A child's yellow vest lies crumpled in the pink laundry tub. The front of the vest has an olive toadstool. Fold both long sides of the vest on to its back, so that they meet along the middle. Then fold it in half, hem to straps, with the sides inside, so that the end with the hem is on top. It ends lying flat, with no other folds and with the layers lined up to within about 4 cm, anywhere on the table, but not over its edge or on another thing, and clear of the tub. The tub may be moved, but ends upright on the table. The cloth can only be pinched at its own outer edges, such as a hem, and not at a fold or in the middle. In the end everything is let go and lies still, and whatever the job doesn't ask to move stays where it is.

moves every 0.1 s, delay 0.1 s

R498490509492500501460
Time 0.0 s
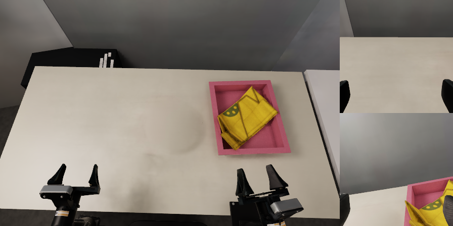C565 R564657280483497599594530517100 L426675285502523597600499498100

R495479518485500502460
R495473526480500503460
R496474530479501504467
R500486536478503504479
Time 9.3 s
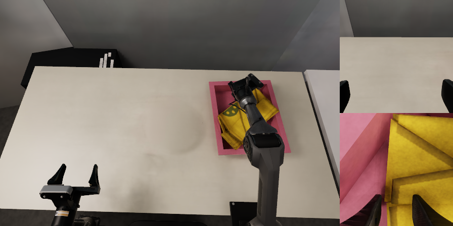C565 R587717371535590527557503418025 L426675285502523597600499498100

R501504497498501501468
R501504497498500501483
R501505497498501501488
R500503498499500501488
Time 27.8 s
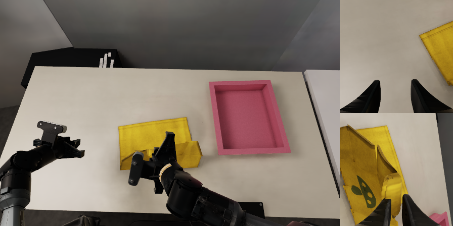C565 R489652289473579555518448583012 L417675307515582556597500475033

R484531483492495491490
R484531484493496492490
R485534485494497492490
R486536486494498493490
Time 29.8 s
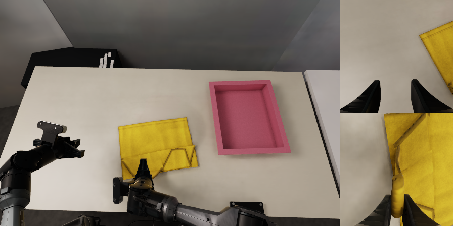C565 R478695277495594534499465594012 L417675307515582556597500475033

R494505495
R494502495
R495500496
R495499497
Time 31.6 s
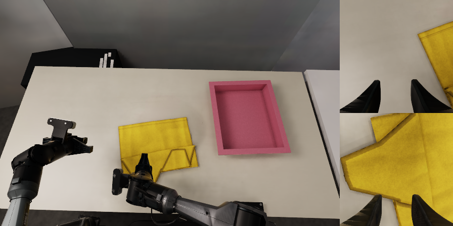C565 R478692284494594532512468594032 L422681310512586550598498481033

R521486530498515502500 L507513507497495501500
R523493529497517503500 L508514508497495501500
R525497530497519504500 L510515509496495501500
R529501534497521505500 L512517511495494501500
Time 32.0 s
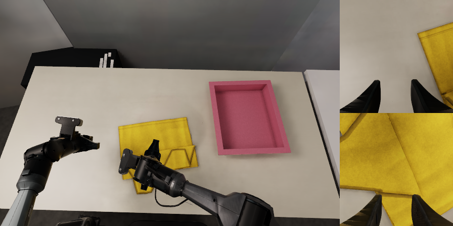C565 R486690295498595530533472590032 L426687312509589545599497488033

R530503535497522505500 L512516512495493501500
R530506535496522505500 L512515513496493502500
R530508534496523505500 L512514513497493502500
R531510534496523505500 L513514513497494501500
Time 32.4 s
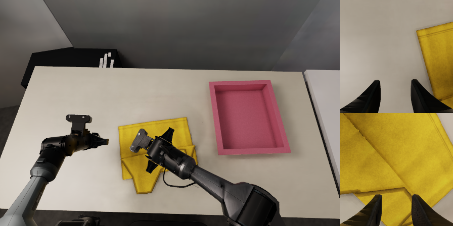C565 R495690307498596528557478579032 L430693315504592539600497496033

R530511534496523505500 L513514514497494501500
R529511534496522505500 L514514514497494501500
R529511535496522505500 L514514514497494501500
R528509536496522505500 L513515513496494501500
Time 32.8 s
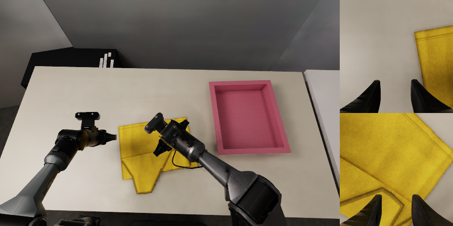C565 R504694316500597524574484565032 L434697318501594534600498502033

R527508536497522506500 L514515513496494501500
R527507536497522506500 L514515512496494501500
R528507535496522506500 L514515511495494501500
R526512534496522506500 L513515510495495502500
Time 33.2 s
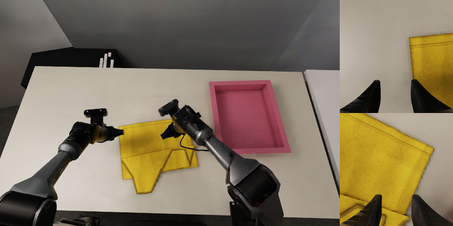C565 R512696329499597522589491545032 L439703323499596529600498509033

R524516529496521505500 L513515509495495502500
R517514518496515502500 L509510506497497501500
R510516512497511502500 L506507504498497501500
R506517508498507501500 L505505503
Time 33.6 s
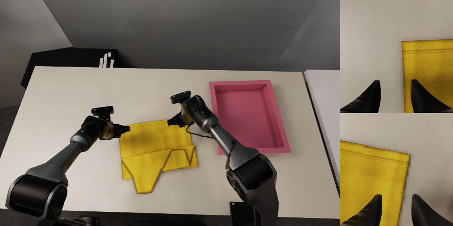C565 R517701336498598519596496527032 L442707325497597524599500514033

R505518506498506501500 L505505503498498501500
R504516507499505501500 L504504502
R504513506500505501500 L503503502
R504510506500504501500 L503502501
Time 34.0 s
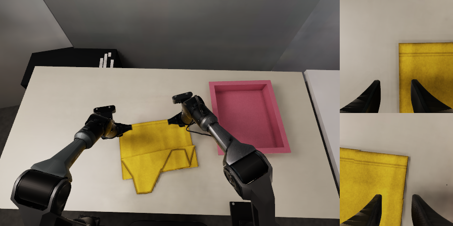C565 R518706338499598518597497522032 L443709326496597522599500516033

R504509505500503501500 L503501501499500501500
R505510504499503500500 L502501501
R504510504499503500500 L502501501
R504509504499503500500 L502502500499499501500
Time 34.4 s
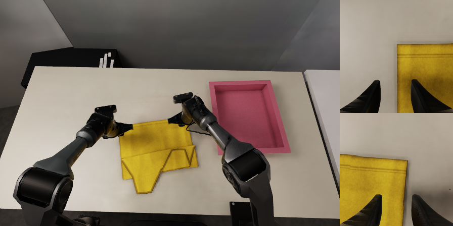C565 R518709339499598518598498519032 L444709327496598521599500517033

R504505504 L502501500
R504502503
R504500503
R503500502
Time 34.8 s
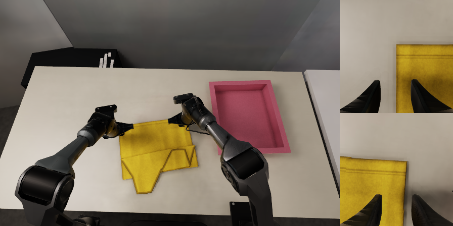C565 R518711339499599517598498518032 L444710327496598521598500518033

R503500502
R504500502
R503500501
R502500501
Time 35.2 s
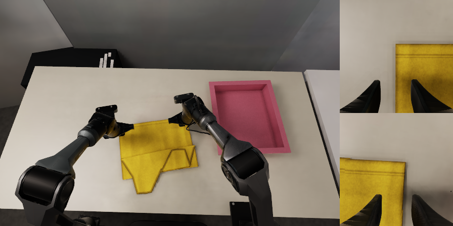C565 R519711339499598517598498517032 L444710326495598521598501518033

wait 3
R501503499 L501503500
R501506499 L502506501
R501508498 L502508501
R502511496 L502510501
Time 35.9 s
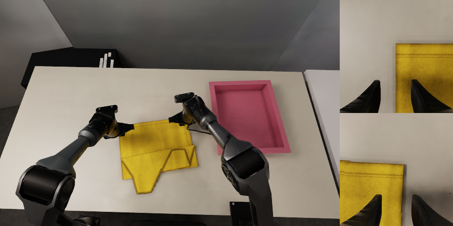C565 R519711340498598519598499517032 L445711326495598520598502518033

R503513495 L502510502
R503514495 L502511501
R503514495499501500500 L502512501
R503513495 L502512500
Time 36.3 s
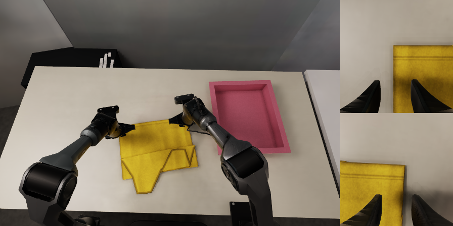C565 R519714340498598519598499517032 L445713327495598520598502518033

R504513495 L502512500
R504513495 L502512500
R503511495 L502509500
R503511495 L501509500
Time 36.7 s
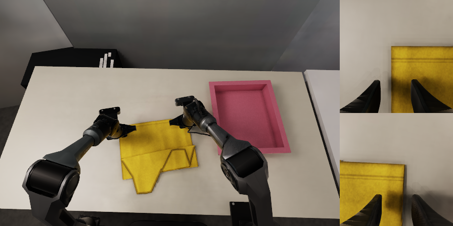C565 R519717339497598519599499517032 L446716327495598520598502518033

R502511496 L501510500
R502511496 L500510499
R502511496 L500510499
R503512495 L500511499
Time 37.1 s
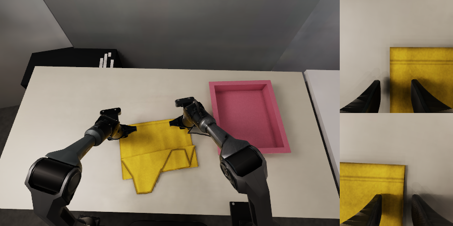C565 R519719340497598519599499517032 L446719327495598520598502518033

R503511495 L500509499
R502512495 L500510499
R500500500500500500500 L500500500
R500500500
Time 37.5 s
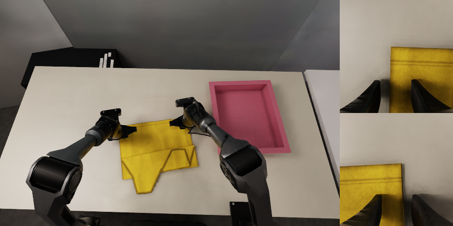C565 R519719340497598520599500517032 L446719328494598521598502518033

hold
hold
R501503497499500499468 L500503499500500500468
R502505495498500498468 L500504499500501500468
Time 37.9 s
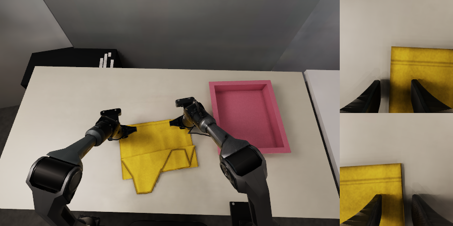C565 R520719340497598520599500516017 L446719328494598521598502518018

R501505495498500498483 L501504499500501500483
R500504495498500499489 L501504499500501500489
R499504495498500499489 L501504499500500500489
R500504495498500499489 L501504499500500500489
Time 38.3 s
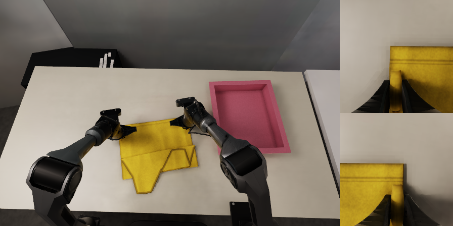C565 R520719340497598520599500516012 L446719327494598521598502518012

R500504495 L501504499
R500504495 L501503499
R500504495 L501503499
R500504496 L501503499
R500503496 L501503499
R500503497 L501503499
R500503498 L501503499
R500502498 L501503499
R500502498 L501502499
R500502498 L500503499
R500502499 L500503499
R500502499 L500503499
R500502499 L500503499
R500502499 L500502499
R500502499 L500503499
R501477494504499504490 L501478497506503496490
R503453490509499509490 L501454495512505493490
R504432487513500513490 L501433495516506491490
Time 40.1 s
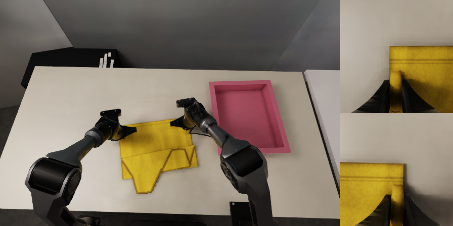C565 R521717336497598518599501515012 L446715326497597525599499514012

R500415494519500517490 L501422497519506490490
R502409498521501518490 L500420497519506489490
R504410498521501518490 L499422495518506490490
R505411496520501518490 L499422493518506490490
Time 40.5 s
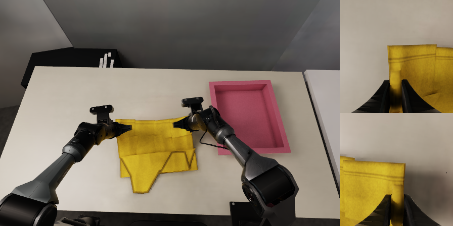C565 R520693331481592533598514517012 L448691326511589545599484506012

R506412495520501518490 L499423492518506490490
R506411492521501518490 L500422489518506490490
R507412488521501517490 L501420487519507490490
R507414481520500514490 L502421481517507492490
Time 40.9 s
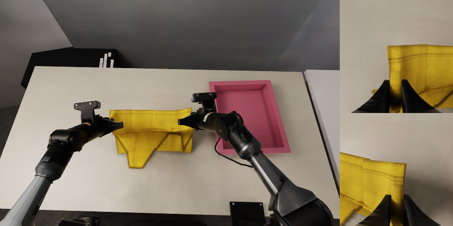C565 R520669327465580548594529520012 L448668323524577559596473495012

R508417475519500511490 L502424476515507494490
R508420468518500509490 L502427469514506496490
R507424461517500509490 L501430464514506497490
R506427458517500508490 L501431461513505497490
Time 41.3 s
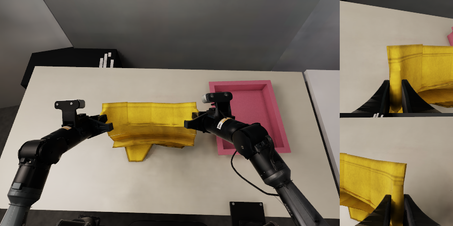C565 R521646317456567560590535527012 L448646315533565568594469485012

R507428457516500507490 L502432459513505498490
R508428457516500507490 L502432459512504498490
R509425456517500508490 L502432458512503499490
R509422456518500508490 L502433457511501499490
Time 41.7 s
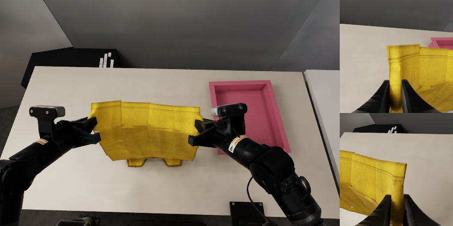C565 R520627303452557567587536533012 L448625304537556574592470476012

R510421455518500509490 L502433457510499500490
R511421456518500509490 L500435457513500498490
R512422456517501510490 L498436456517501495490
R513442471513502508490 L499456468514502496490
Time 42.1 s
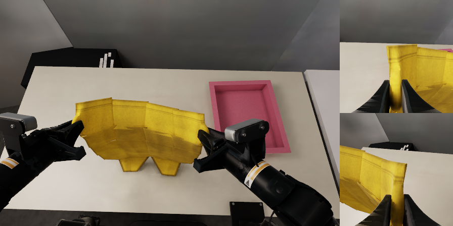C565 R519607287446544572584534542012 L447604293537544582592471474012

R515463487509503507490 L504474479509503498490
R514478498506503504490 L504487487505503500490
R511483498505501504490 L502494493
R510482498505501504490 L501494493
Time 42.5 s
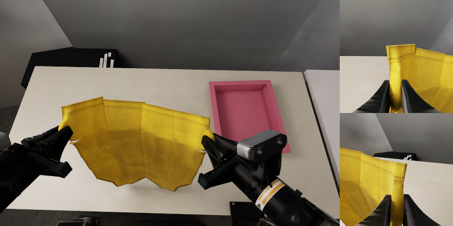C565 R520602284447540575584534541012 L448598288540538584591471470012

R510482498505501505490 L501494493
R508484499504501504490 L501494494
R505488499503500503490 L501495495
R501493499 L500497497
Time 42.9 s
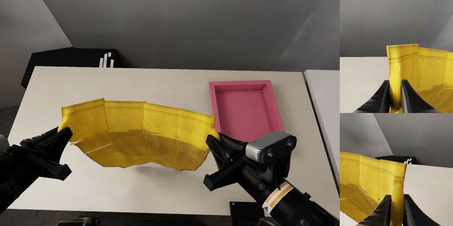C565 R522598284446536576584536542012 L448597287540536584591471469012

R500497500
hold
hold
hold
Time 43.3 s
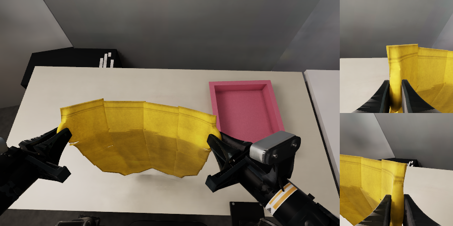C565 R522597284446535576583536543012 L448597286540536584591472469012

hold
hold
hold
hold
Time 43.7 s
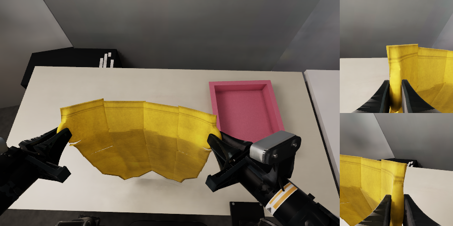C565 R522597284446535577583536543012 L448597286540536584591472469012

hold
hold
hold
hold
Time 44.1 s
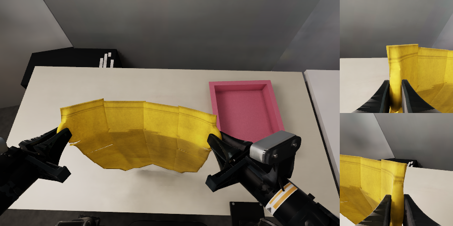C565 R522597284446535577583536543012 L448597286540536584591472469012

hold
hold
hold
hold
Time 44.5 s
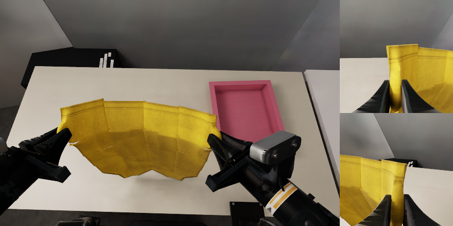C565 R522597284446535577583536543012 L448597286540536584591472469012

hold
hold
hold
hold
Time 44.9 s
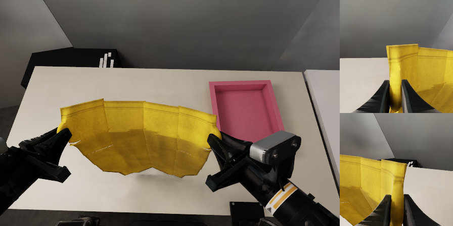C565 R522597284446535577583536543012 L448597286540536584591472469012

hold
hold
hold
hold
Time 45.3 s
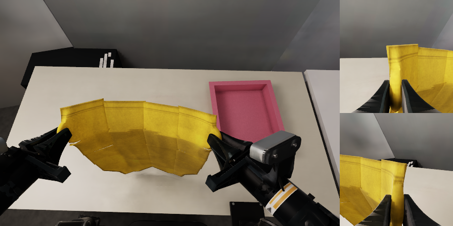C565 R522597284446535577583536543012 L448597286540536584591472469012

hold
hold
hold
hold
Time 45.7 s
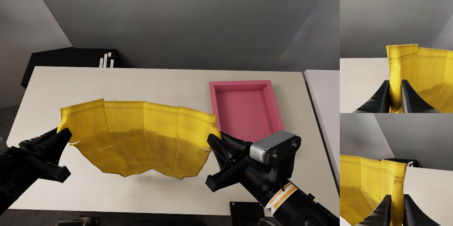C565 R522597284446535577583536543012 L448597286540536584591472469012

hold
hold
hold
hold
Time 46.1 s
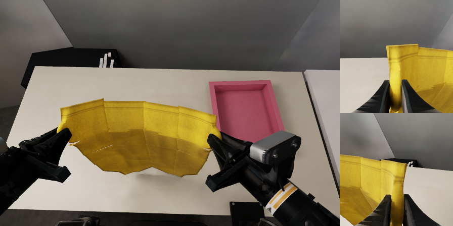C565 R522597284446535577583536543012 L448597286540536584591472469012

hold
hold
hold
hold
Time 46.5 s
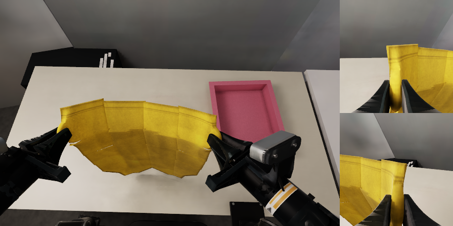C565 R522597284446535577583536543012 L448597286540536584591472469012

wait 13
R501511510498502499490 L500511510497501500490
R501523520496503498490 L500523520495501501490
R500532527495503497490 L501532528492502501490
R497527520495501497490 L500526525494501501490
R497527521495501497490 L500527527495501501490
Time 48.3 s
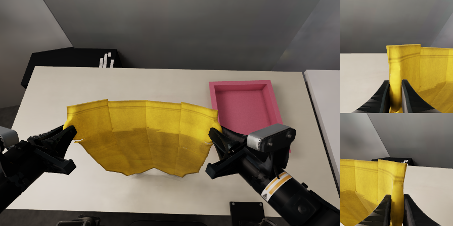C565 R524603290449538577585537538012 L448604292541542581591470470012

R497530525495501497490 L501529529496502501490
R498536530494502496490 L501533533495502501490
R497529522495501497490 L502526526496501501490
R497529522495501497490 L501526526496501500490
